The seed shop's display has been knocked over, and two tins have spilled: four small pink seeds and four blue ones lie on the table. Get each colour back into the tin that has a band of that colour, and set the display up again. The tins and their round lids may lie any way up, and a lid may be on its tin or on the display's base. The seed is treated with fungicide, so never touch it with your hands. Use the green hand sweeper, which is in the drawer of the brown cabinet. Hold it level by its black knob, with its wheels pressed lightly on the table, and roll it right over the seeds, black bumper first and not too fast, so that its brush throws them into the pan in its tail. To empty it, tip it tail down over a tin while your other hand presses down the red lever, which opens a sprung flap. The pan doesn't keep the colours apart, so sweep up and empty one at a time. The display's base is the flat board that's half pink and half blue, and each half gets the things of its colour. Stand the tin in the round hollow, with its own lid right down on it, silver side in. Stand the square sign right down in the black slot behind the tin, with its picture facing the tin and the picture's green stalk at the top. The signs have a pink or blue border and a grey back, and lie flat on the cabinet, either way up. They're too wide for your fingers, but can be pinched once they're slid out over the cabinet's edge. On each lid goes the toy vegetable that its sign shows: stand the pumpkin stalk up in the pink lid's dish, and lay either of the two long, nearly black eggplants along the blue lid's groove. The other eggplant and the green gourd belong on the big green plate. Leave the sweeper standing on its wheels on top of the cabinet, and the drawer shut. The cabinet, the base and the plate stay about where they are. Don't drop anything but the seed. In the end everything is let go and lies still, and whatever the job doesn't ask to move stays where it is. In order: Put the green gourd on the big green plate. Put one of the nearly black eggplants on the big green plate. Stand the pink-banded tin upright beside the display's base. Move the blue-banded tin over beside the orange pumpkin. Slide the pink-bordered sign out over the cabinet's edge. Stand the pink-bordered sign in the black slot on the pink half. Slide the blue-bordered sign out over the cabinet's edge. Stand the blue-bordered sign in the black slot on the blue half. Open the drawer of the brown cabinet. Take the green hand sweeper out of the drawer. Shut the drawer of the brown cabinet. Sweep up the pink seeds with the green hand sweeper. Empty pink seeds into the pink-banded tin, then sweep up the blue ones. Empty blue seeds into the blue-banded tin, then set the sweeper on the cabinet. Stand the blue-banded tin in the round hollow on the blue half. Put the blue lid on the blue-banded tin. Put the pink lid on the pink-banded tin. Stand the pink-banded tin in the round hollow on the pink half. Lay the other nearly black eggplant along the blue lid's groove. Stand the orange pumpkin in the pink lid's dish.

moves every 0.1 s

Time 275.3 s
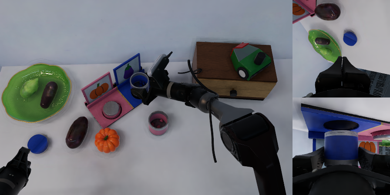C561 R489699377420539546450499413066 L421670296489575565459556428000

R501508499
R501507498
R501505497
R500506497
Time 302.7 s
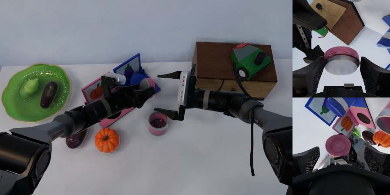C561 R505674352407522529489558420094 L499678356582519554448563557064

R501499503
R501499502
hold
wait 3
R496501503
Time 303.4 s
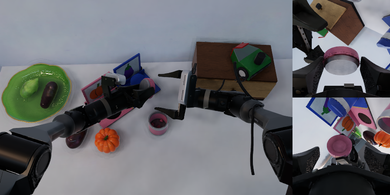C561 R505674353407521529488558420094 L499678356582519554448563557064

R492501505501500498500
R487503507
R484505509
R481507508
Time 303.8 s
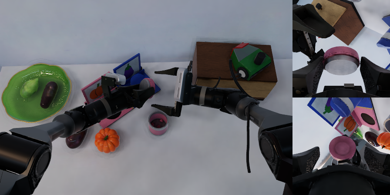C561 R502674356407521529489560421094 L499678356582519554448563557064

R480508508
R483507506
R486506505
R492505503
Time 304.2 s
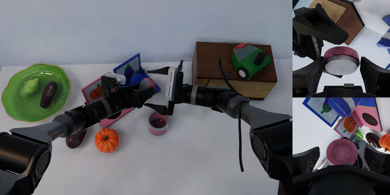C561 R497675357407521529489560421094 L499678356582519554448563557064

R495504502
R498504501
R498503501
R498503501499501498460
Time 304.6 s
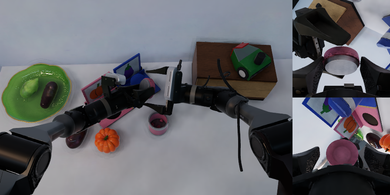C561 R496675357407521529489560421087 L499678356582519554448563557064

R498503500499501498460
R499503500499501499468
R499501500500500499484
R500501500500500499484
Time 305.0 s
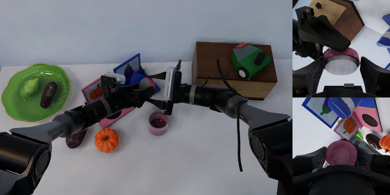C561 R496676358407522529489560421064 L499678356582519554448563557064

R500501500500500499484
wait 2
L500500500500500500523
L500500500500500500523
L500500500500500500516
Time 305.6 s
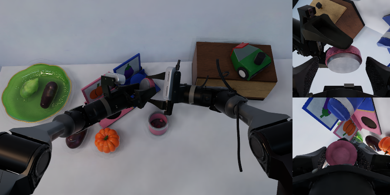C561 R496677358408524530489560420064 L499678356582519554448564557085

R499497499
R499496498
R499496498
R498497498
R498497498 L494499497
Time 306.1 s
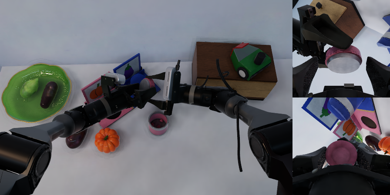C561 R496677358408524530490560421064 L499678356582519554448564557085

R499497499 L489498493
L481496487
L474493484
L477493486
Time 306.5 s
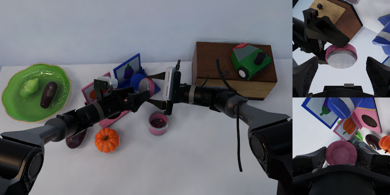C561 R496676358407523529490560421064 L493677352582519554448564556085

L482494489
L491496493
L496497496
L498498498
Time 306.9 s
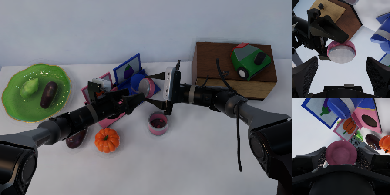C561 R496676358407523529490560421064 L490676350582519554448564556085

L498498498
L498498498
L498498499
L499498499
hold
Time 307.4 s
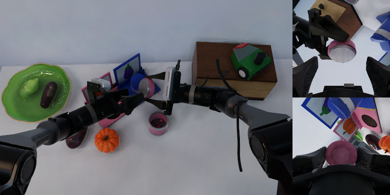C561 R496676358407523529490560421064 L490676350582519554448564557085

hold
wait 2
R499501499502501497490 L495500498499497503500
R499501499505501494490 L490500496498494505500
R500502500511503485490 L475501488494485510500
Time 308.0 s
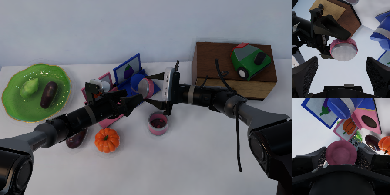C561 R495676357408525530491562422064 L488675348580522557444563554085

R501503500517505477490 L462504483491477514500
R502504500523505469490 L446504474487469516500
R504504500526505465490 L437504468485465516500
R506505499526504462490 L431504463483464512500
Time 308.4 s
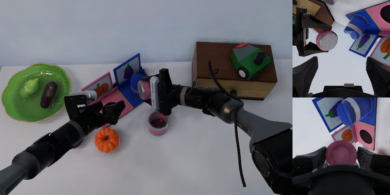C561 R494677356419543541512580441064 L470673339552541575421556525085

R509505499526504461490 L430505460481464508500
R511505498525503460490 L430505456480465502500
R512504497525503459490 L432505453479465498500
R514504496524502459490 L435504450478465493500
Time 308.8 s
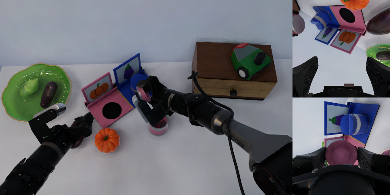C561 R493678354441558556548581467064 L448672324520556580418554482085

R515503496524502458490 L436504447478465490500
R517504494522502457490 L442503446480466487500
R519504493521503456490 L448503445481468487500
R522505490518505455490 L459503451485473489500
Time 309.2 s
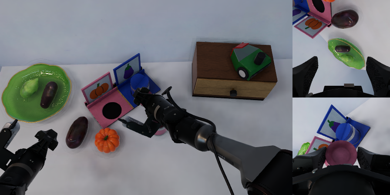C561 R494681350466562571580558487064 L428671306497569572441557443085

R523506488516507455490 L468500458488477491500
R525513484511509455490 L481499471492485494500
R525517481508512457490 L488498481495490496500
R525518480503515467490 L495499490497495498500
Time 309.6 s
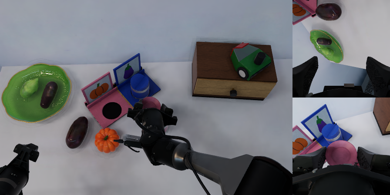C561 R498687344499560580598518488064 L421671296489574566457556430085

R524518480499518476490 L499499495498498499500
R519514486499514486490 L501498498
R516511493499510491490 L501498499
R513505499501506494490 L501498499
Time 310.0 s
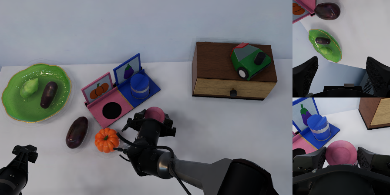C561 R501693340516561578597504477064 L421671296488574566458556429085

R511501501501504495490 L501498499
R510498501502504496490
R509496501502503496490
R509496501502503496490
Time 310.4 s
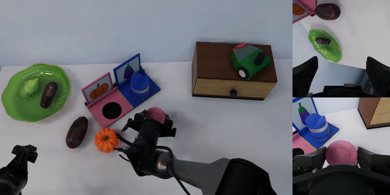C561 R501693340517560578597504476064 L421670295489575565458556429085

R509497501502503496490
R508498501501503497490
R505498501
R502499500
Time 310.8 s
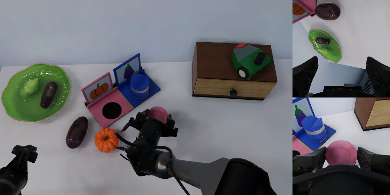C561 R503693340521559578596502473064 L421670295489575565458556429085

hold
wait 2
R500503500500500499490
R501505500500499497490
R501507500500499496490
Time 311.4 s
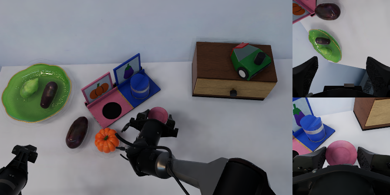C561 R504694340522559578596500473064 L421670295489575565458556429085

R502507500501499496490
R501504501501499497490
hold
R500502500
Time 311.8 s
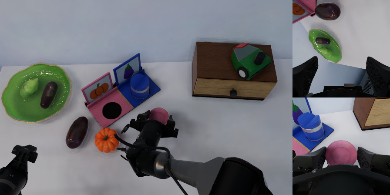C561 R504695340523558578596498473064 L421670295489575565458556429085

R500503500
R500505500
R500506500
R500507500
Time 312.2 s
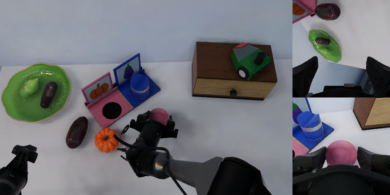C561 R504697341524558578596497473064 L421670295489575565458556428085

R500508500
R500507500
R500507499
R500505499
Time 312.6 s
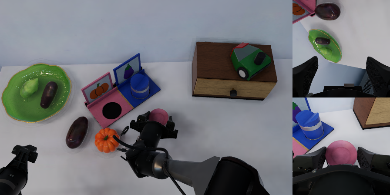C561 R504698341524557578596497473064 L421670295489575565458556428085

R500505499
R500505499
R500504499
R500504499
R500505499
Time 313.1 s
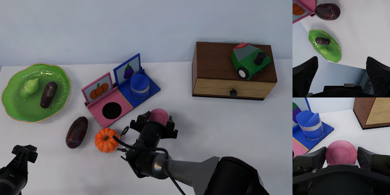C561 R504698341524557579596498473064 L421670295489575565458556428085

R500504499
R500504499
R500504499
R499504498
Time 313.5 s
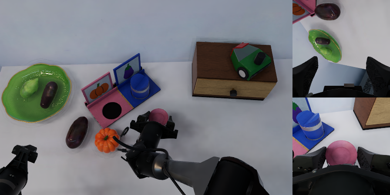C561 R504698341523556579596498473064 L421670295489575565458556428085

R499504498
R500504499
R500503499
R500503499
R500503499
R500503499
R500502499
R500502499
R500502499
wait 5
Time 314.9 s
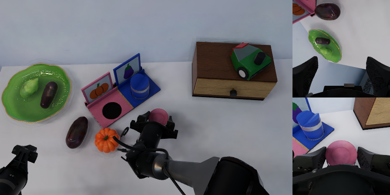C561 R504698341523556579596498473064 L421670295489575565458556428085

R501501499499500500534
R501501499499500500534
R500501500500500500524
R499491503503501501506
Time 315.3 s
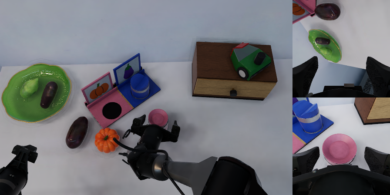C561 R505702339523560577597495475096 L421670295489575565458556428085

R499487505504502502500
R499487505504501501500
R499488504504501501500
R499490503503501501500
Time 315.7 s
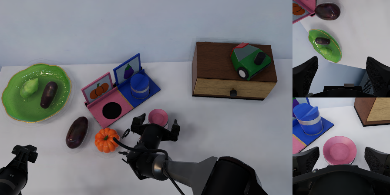C561 R504701340523558578597496474096 L421670295489575565458556428085

R499493502
R499495501
R500498500
R500493498 L506501504498503499500
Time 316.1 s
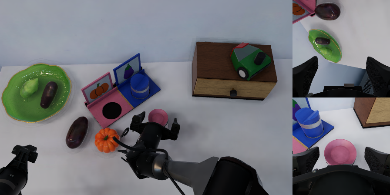C561 R504699340523557579596497474096 L421670295489575565458556428085

R499487495 L512502507495507499500
R498478493 L529505515490515498500
R498473491 L543507521485521498500
R500467492498501501500 L558509527482527499500
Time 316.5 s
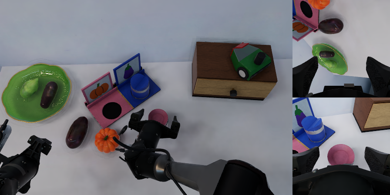C561 R503691339523557579596499473096 L430672301501583556446547430085

R503462494497501502500 L565511530481529501500
R512468492493505512500 L569512531483529504500
R521477488490509522500 L570512530486529505500
R536486482487515530500 L570514529489527507506
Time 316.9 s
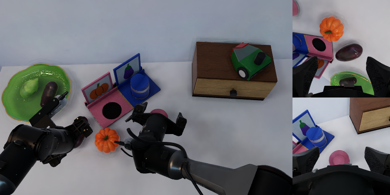C561 R508678336519564574593512466096 L453676313512593535423531444087

R545493476485519534500 L569512529492526507506
R550497471485523536500 L569513529495524508505
R552499469486525536500 L567513529497523508500
R553500468489527535500 L566514528500522509500
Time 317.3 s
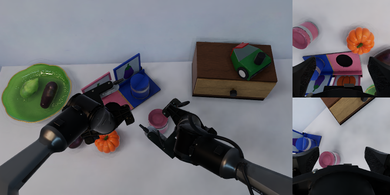C561 R527673328510580559571535439096 L476681324513596525409522466093

R552499468491529534500 L566515528501521509500
R551499468493531533500 L563516527503520509500
R551499468495533533500 L559517526504519510500
R549499468499534531500 L547518521503516510500
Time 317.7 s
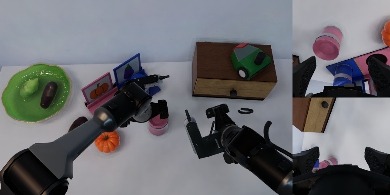C561 R548670318501587550528547417096 L498688335510596525402513488093

R548498469502535530500 L536517516503513511500
R547498471505536528500 L522514510501509509500
R546497472507537527500 L512510506501506508500
R543498474510536524500 L504504502500503505500
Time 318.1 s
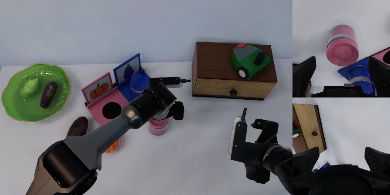C561 R568668308498584554477552418096 L506694339503597526400504498093

R540497476512535521500 L500499500500502502500
R532498481512530516500 L498497500
R526497485511525513500 L498496500
R517498492509518509500 L499496500
